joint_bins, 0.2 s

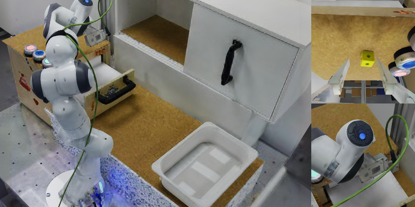R joints 18 -21 29 -120 35 120 -10, 295 473 292, 0 51 -86, -100 0 0, 57. Camera -614 -856 1267, 59 47 -66, 66 -75 6

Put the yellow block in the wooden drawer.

127 129 134 129 125 133 143 206
